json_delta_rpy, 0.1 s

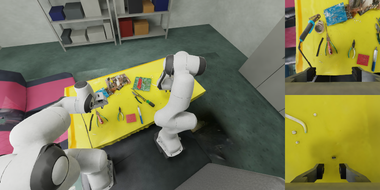R 389 -517 53, 0 -2 -100, -38 -92 2, 30. L 332 168 257, 1 1 -100, -1 -100 -1, 75. Camera -220 34 1056, 54 -23 -81, -40 -92 0

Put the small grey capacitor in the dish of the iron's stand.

{"right": {"position": {"x": 0.7, "y": 0.9, "z": 0.0}, "grip": 0.38}, "left": {"position": {"x": 1.2, "y": 12.8, "z": 6.9}, "rotation": {"roll": 0.1, "pitch": 0.2, "yaw": 0.5}, "grip": 1.00}}
